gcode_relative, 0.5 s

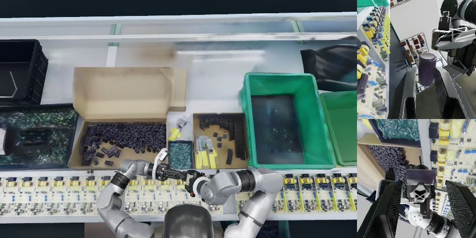R 195 -6 192, 37 43 -82, -93 15 -34, 45. L 210 11 173, -23 -96 16, -30 22 93, 17. Camera 78 21 1006, 39 0 -92, -1 -100 -1

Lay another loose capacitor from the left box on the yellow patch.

T1 G91 G1 X3.9 Y4.5 Z-8.5 A0.0 B0.0 C0.0 S46.4
T2 G91 G1 X0.2 Y-0.1 Z-0.3 A0.0 B0.0 C0.0 S11.9
